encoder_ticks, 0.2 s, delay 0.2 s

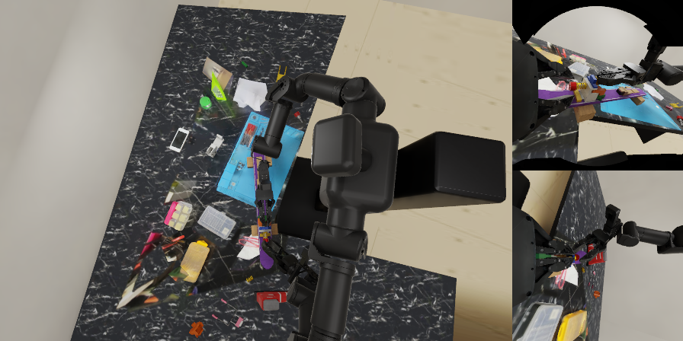R joints 131 -154 -81 -96 -37 -8 21, 204 221 127, -27 93 -26, 96 28 1, 8. L joints 26 99 -62 -123 -13 1 56, 175 303 92, 75 -46 -47, -61 -20 -77, 43. Camera 245 211 1259, 4 -19 -98, -98 -21 0
3536,298,1131,959,1622,1954,2292,8,2344,3178,1343,650,1904,2054,2684,43

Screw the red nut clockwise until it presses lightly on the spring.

3536,298,1131,959,1622,1954,2292,0,2327,3269,1377,638,2031,1902,2535,44
